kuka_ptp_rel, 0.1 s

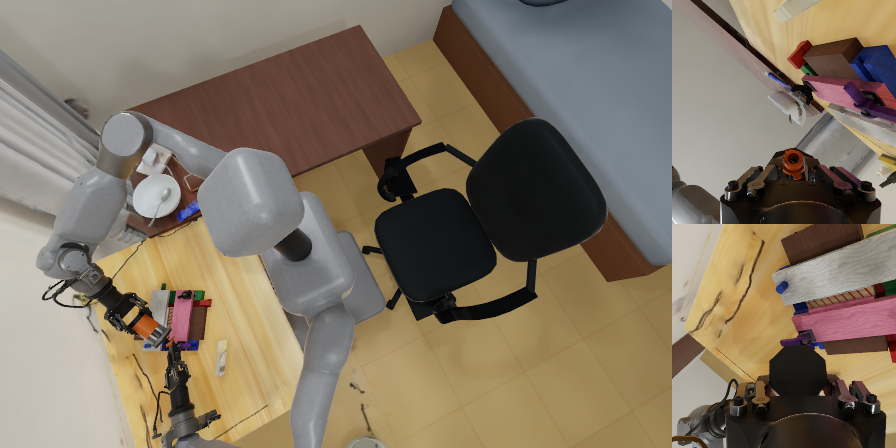R joints -117 -55 75 84 -124 -29 56, 500 -36 172, -9 64 -77, -70 -59 -41, 52. L joints -35 -41 100 -81 69 -6 -68, 462 42 133, -9 -99 -12, 75 1 -66, 22. Camera -7 210 1188, -13 -28 -95, -90 43 0

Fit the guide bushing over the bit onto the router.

R: GRIP(10.7)
L: PTP_REL {A1 -0.06, A2 -0.12, A3 -0.06, A4 0.01, A5 -0.12, A6 -0.13, A7 0.15}
L: GRIP(0.0)
